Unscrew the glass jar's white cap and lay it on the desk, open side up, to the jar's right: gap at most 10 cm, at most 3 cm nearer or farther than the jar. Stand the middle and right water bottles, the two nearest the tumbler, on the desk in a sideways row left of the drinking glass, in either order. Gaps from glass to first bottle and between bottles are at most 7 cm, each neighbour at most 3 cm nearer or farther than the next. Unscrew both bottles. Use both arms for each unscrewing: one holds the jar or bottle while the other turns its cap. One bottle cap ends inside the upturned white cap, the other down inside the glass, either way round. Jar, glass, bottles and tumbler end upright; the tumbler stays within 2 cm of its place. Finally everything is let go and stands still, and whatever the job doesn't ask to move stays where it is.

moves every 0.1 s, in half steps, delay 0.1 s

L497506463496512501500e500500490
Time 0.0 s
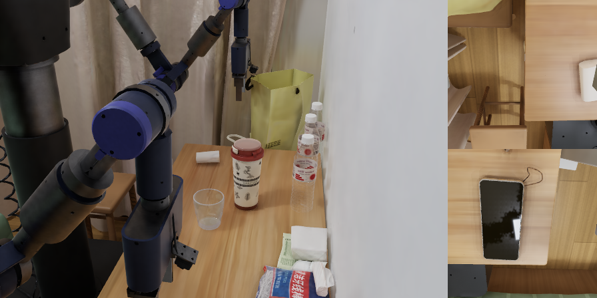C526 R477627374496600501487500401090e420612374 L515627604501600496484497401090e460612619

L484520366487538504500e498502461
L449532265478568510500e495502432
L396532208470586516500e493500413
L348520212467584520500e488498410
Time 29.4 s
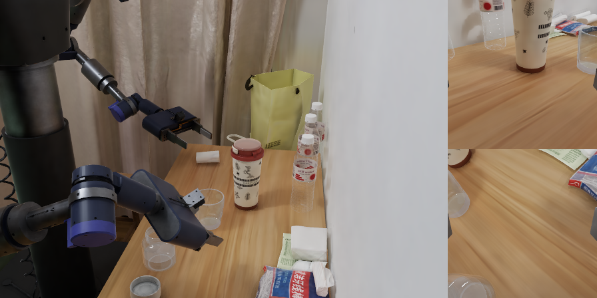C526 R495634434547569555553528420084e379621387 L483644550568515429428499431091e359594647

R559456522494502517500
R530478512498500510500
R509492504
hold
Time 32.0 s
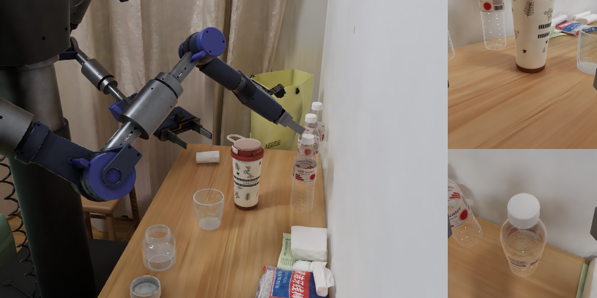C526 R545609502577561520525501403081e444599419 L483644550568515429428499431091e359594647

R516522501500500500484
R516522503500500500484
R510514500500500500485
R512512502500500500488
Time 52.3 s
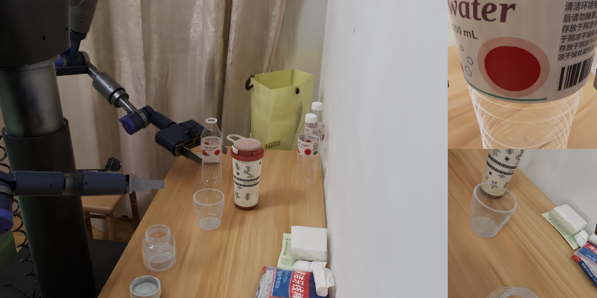C526 R461628460582530549558457431090e324599375 L494650538569514429428499431091e370605639

hold
L485486513
L472472529
L456462546
L446454556
L471454533496504499500
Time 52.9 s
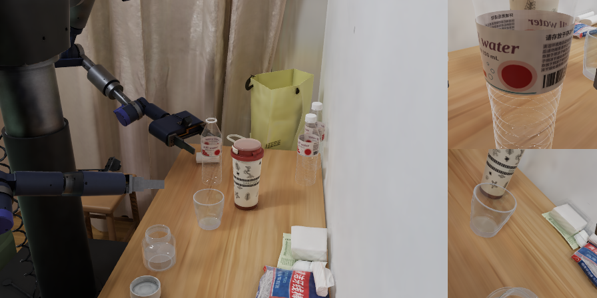C526 R461628460582530549558457431090e324599375 L487643545569514429428499431091e365599645

L499452504495506497500
L513424495491508492500
L520402494487512491500
L522398492486514491500
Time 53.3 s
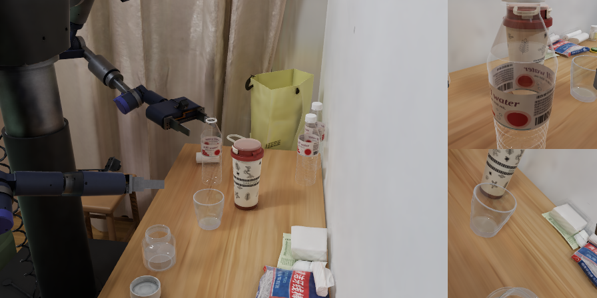C526 R461628460582530549558457431090e323599375 L486629547565507424424498435091e366595654

L522398492486512491500
L518416493489510492500
L513432495491508494500
L507464497495504497500
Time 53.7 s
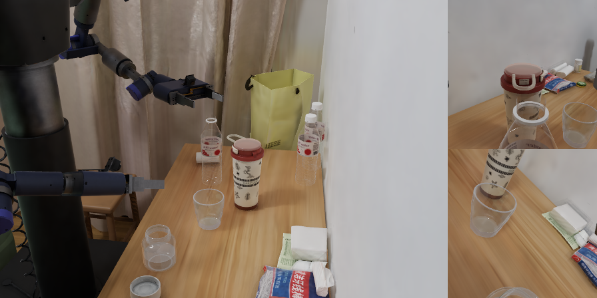C526 R461628460582530549558457431090e323599375 L491609546559496419419497441091e376596663

L502492500
hold
hold
hold
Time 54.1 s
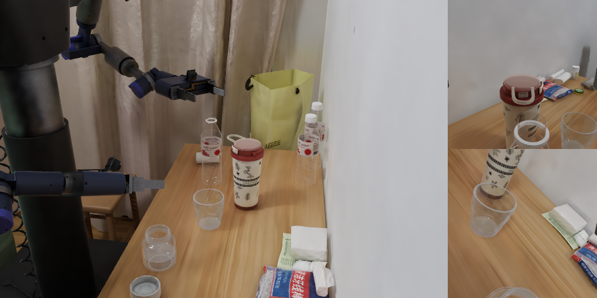C526 R461628460582530549558457431090e323599375 L491606545558494419418497442091e378596664

L504502499e506502501
L515504495502498502500e515508499
L533504490503496507500e526518495
L546506485502496509500e539526489
L559508481502494511500e550532486
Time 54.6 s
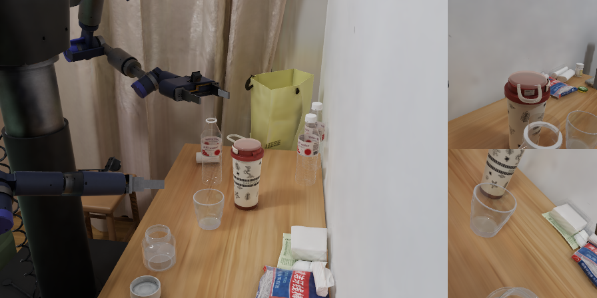C526 R461628460582530549558457431090e323599375 L496607544559497420420494441091e383599664

L570508477504492513500e561536482
L577506475505492515500e572538478
L581506473505492515500e583538474
L583502472505490517500e589536471
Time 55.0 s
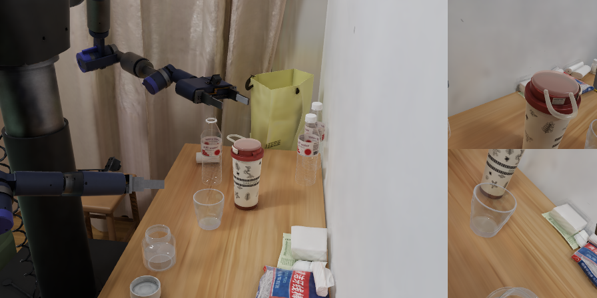C526 R461628460582530549558457431090e323599375 L512610539564507423424487436091e396606660

L583500472507490518500e598532469
L581496471509490518500e605526466
L577492473508490520500e608518462
L572486476511490518500e609512463
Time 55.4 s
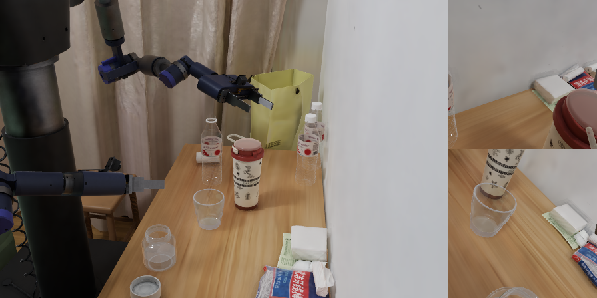C526 R461628460582530549558457431090e323599375 L529611533567521429432480429091e417612653

L567484481513490519500e611504463
L562480488513490519500e609494465
L555476493513488517500e605488464
L547474497513488515500e598482467
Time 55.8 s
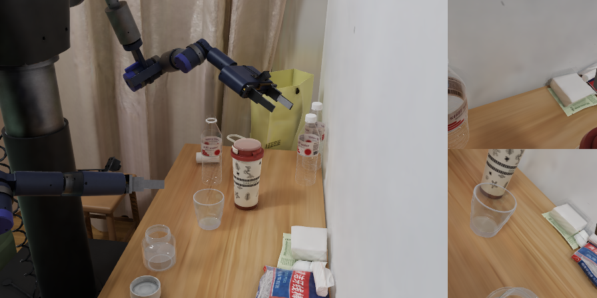C526 R461628460582530549558457431090e323599375 L543609530568538438442477422091e440612645

L540472504514490513500e592476470
L535468509512490511500e583474472
L528470512512490511500e575472474
L524472513513490509500e566472477
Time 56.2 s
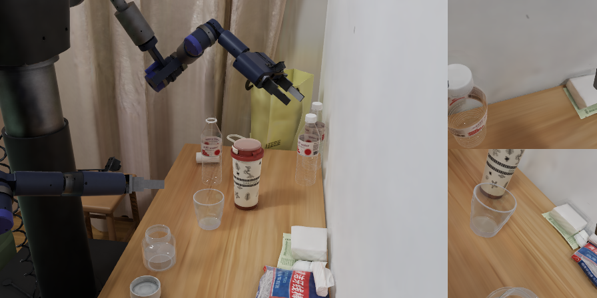C526 R461628460582530549558457431090e323599375 L551604531568551448450480415091e459608639

L520472514511490506500e555474480
L514476513507492506500e544478486
L510482510505494503500e528484491
L505490507e515490495
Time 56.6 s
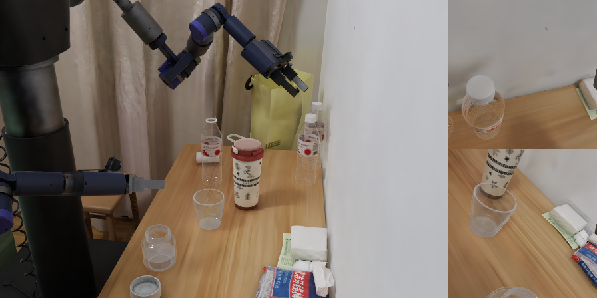C526 R461628460582530549558457431090e323599375 L554599534569558456457484411091e470603635

L502496502e506496499
hold
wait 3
L506504501501498504500e508496491
L522516504505492513500e526488471
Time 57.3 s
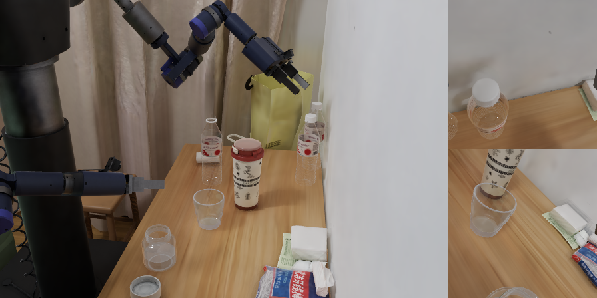C526 R461628460582530549558457431090e323599375 L555598535569559458458485411091e473601633

L535524507512484523500e548476442
L535522507516480532500e565462421
L527510506519478538500e574448407
L514494503521480539500e575434403
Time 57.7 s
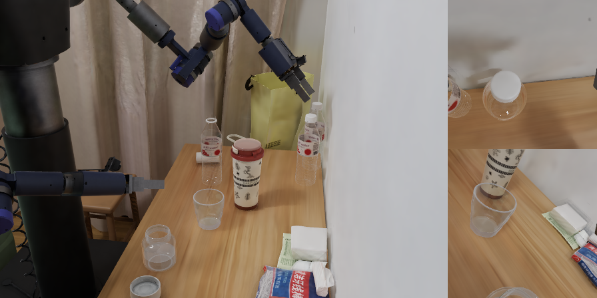C526 R461628460582530549558457431090e323599375 L561604538559576474473488404091e483595622

L496476501521482539500e568426408
L484464501520486535500e555428419
L480462498515492526500e539440437
L486472499509496514500e522462464
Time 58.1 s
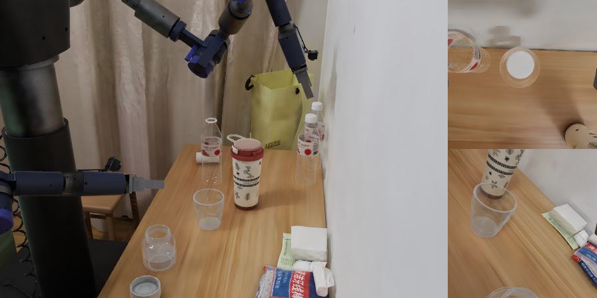C526 R461628460582530549558457431090e323599375 L560600539538592493488498401091e496582604

L496486499503498505500e509484486
hold
hold
hold
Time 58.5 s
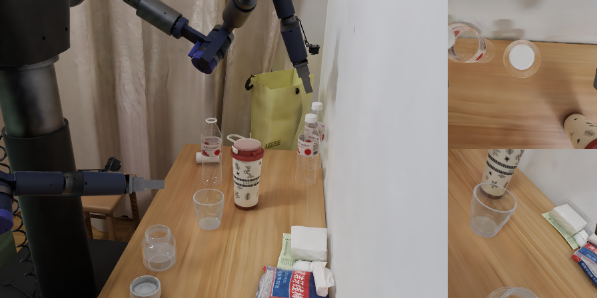C526 R461628460582530549558457431090e323599375 L559597539534594496489500401091e498578600

hold
L498512500500500500492
L498526500500500500492
L500530500500500500484
L500528500500500500484
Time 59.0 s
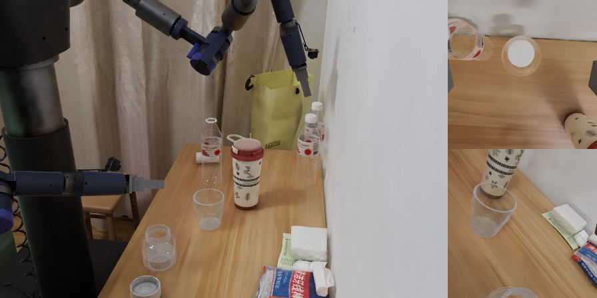C526 R461628460582530549558457431090e323599375 L558601539534594496489500401080e497579601

L500528502500500500484
L500528502500500500484
L498528500500500500490
L500516500500500500495
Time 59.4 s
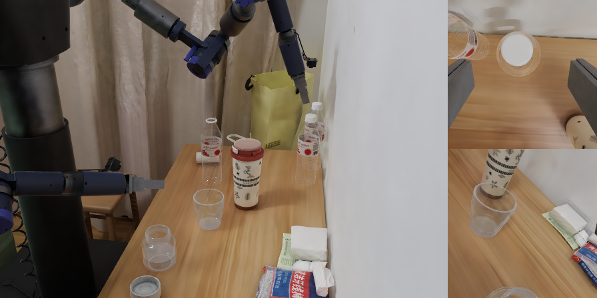C526 R461628460582530549558457431090e323599375 L558607538534594496489499401057e495582602

L504516501
L508522500
L510526500
L510526500
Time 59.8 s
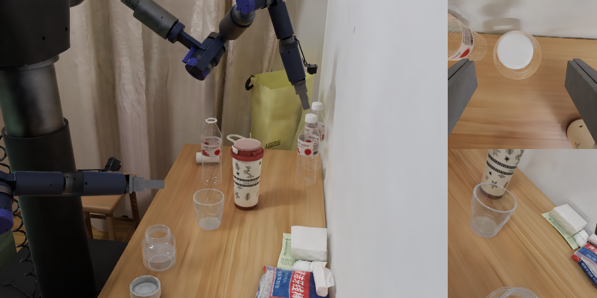C526 R461628460582530549558457431090e323599375 L559611538534594495489499401055e494584603

L506516501
L506516501
L510522500
L510526500
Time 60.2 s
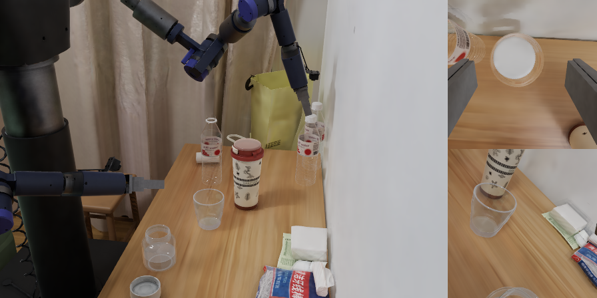C526 R461628460582530549558457431090e323599375 L561615538534594495489499401055e493585604

L508526500
L506516501
L504512501
L506514501
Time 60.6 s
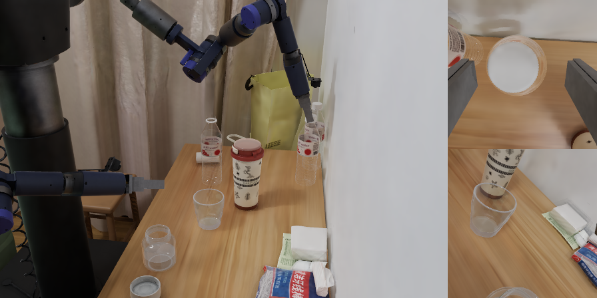C526 R461628460582530549558457431090e323599375 L562620538534594495489499401055e492586604

L506512501
L504508501
L502504500500500500492
L500500500500500500492
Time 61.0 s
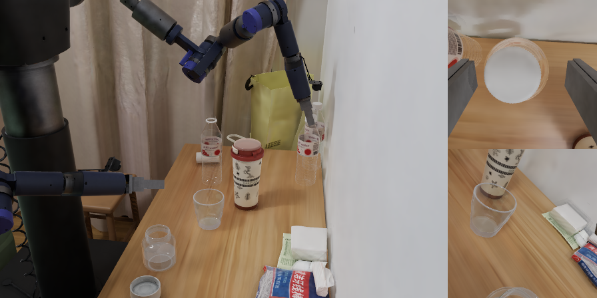C526 R461628460582530549558457431090e323599375 L563622538534594495489499401052e492587604

L500500500500500500484
L502500500500500500484
L502500500500500500484
L500500500500500500484
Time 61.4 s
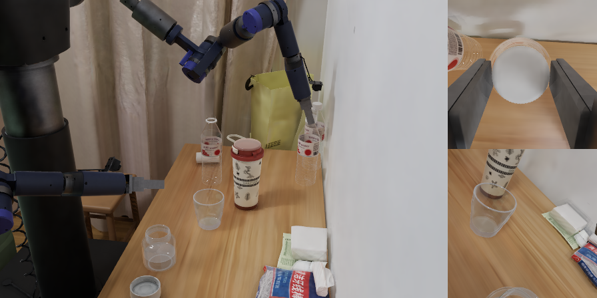C526 R461628460582530549558457431090e323599375 L563622538534594496489499401034e492587604

L500500500500500500484
L500500500500500500492
L500500500500500500492
L500490500500500500492
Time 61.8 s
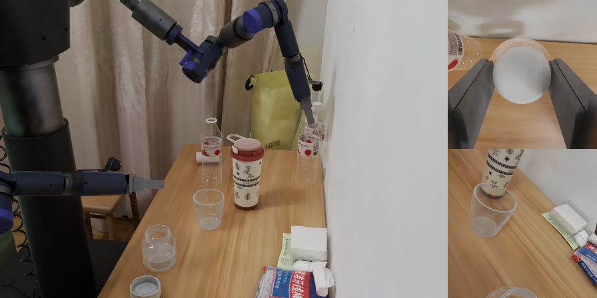C526 R461628460582530549558457431090e323599375 L563622538534594496489499401032e492587604

L500480500
L491476484500502500490
L482472466500504500490
L469458443500506500490
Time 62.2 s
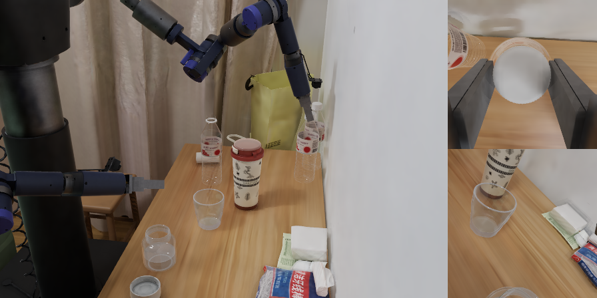C526 R461628460582530549558457431090e323599375 L562619537533594496489500401032e493585602

L458446426500508500490
L457442422500510500490
L457442422500510500490
L457442420498510500490
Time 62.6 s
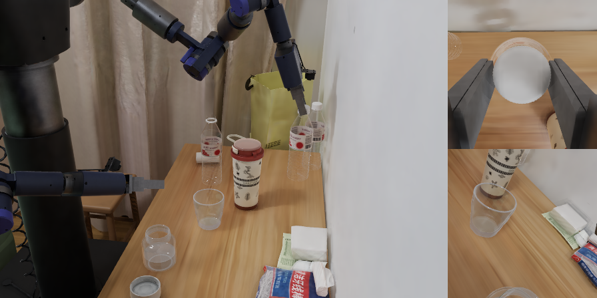C526 R461628460582530549558457431090e323599375 L553608522533594495482500402032e494580591

L457442420498510500490
L455444421500508500490
L455442421500508500490
L455440421500510498490
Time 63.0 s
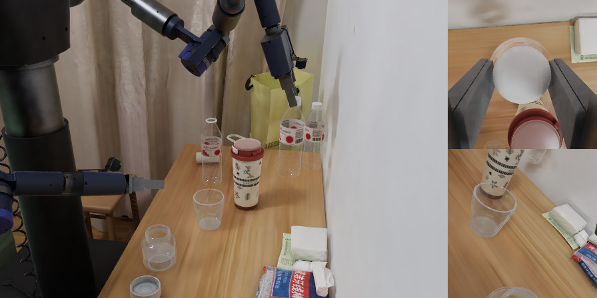C526 R461628460582530549558457431090e323599375 L544596505532594492476500403032e494572577

L455442421500510498490
L455442421500510500490
L455440421498508500490e502432449
L462450433498506500490e505436464
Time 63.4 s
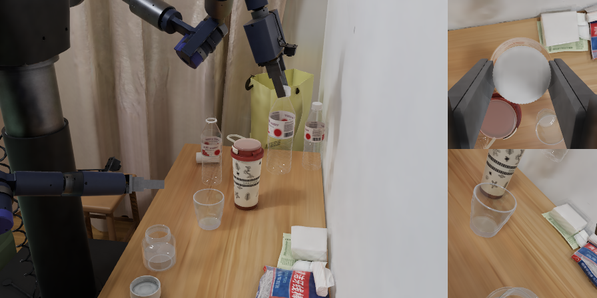C526 R461628460582530549558457431090e323599375 L534584488531594490470500405032e493562563

L473460450500508500490
L485480473
L495494493
hold
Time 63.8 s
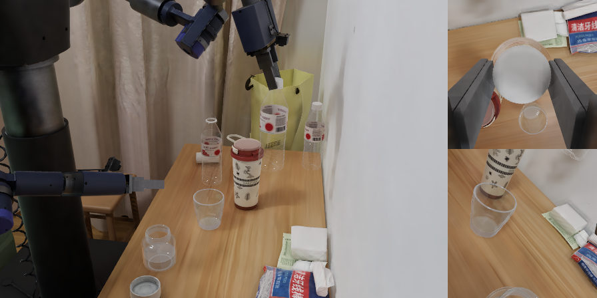C526 R461628460582530549558457431090e323599375 L530578480531594489466500406032e493554558

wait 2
L492504500500504500490e500504502
L473514505501518504490e502518513
L449526510502534509490e503534525
L429536520500548512490e503550537
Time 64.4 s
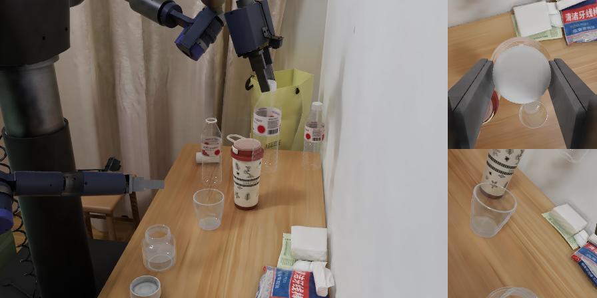C526 R461628460582530549558457431090e323599375 L524580480527595485456499410032e493557560

L410540533500558512490e502562549
L397542545498566512490e499566555
L391538554496570509490e494566560
L392536562496566507490e492562560
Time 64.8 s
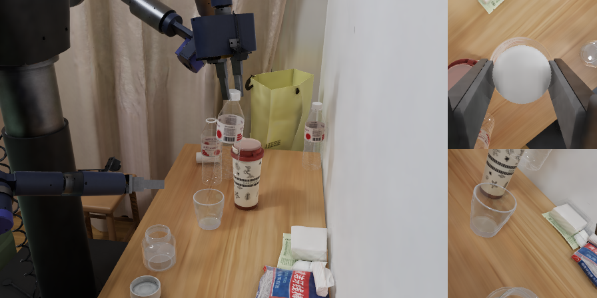C526 R461628460582530549558457431090e323599375 L503587487510596475420493441032e493569570

L397532565497562505490e489556555
L412524562495554503490e488548549
L433518550496540501490e490536539
L461510531498522500490e493520523
